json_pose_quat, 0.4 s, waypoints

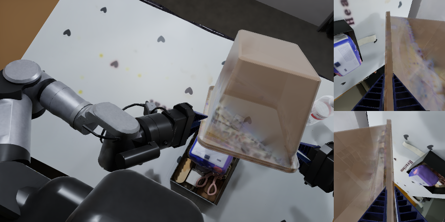R 403 -271 239, 38 71 -59, -75 -14 -65, 16. L 362 -35 236, 62 -46 -63, 75 13 64, 16. Camera 149 -32 1105, 21 11 -97, 45 -89 0
{"right": {"position": [0.403, -0.271, 0.239], "rotation": [0.450, -0.756, 0.474, 0.034], "gripper": 0.016}, "left": {"position": [0.362, -0.035, 0.236], "rotation": [0.424, 0.654, 0.622, 0.072], "gripper": 0.016}}

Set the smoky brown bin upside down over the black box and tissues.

{"right": {"position": [0.308, -0.238, 0.169], "rotation": [0.551, -0.693, 0.442, -0.146], "gripper": 0.000}, "left": {"position": [0.309, 0.001, 0.167], "rotation": [0.531, 0.685, 0.467, 0.173], "gripper": 0.000}}
